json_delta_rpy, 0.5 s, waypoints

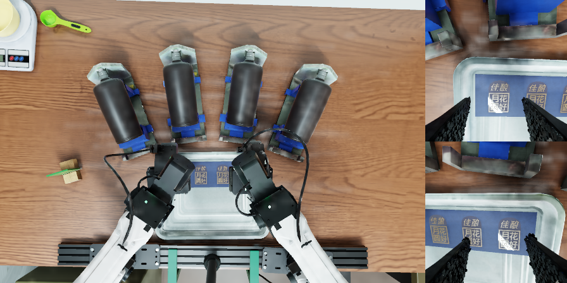R 258 -82 68, 26 16 -95, 9 -99 -14, 56. L 252 112 64, 29 -2 -96, 6 -100 4, 55. Camera 301 6 851, 4 0 -100, 3 -100 0

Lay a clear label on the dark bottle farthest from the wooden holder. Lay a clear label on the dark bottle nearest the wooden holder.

{"right": {"position": {"x": -3.2, "y": -8.9, "z": -18.3}, "rotation": {"roll": -5.1, "pitch": -0.1, "yaw": -2.3}, "grip": 0.61}, "left": {"position": {"x": -9.1, "y": -12.8, "z": -16.7}, "rotation": {"roll": -1.6, "pitch": 2.2, "yaw": -0.8}, "grip": 0.61}}
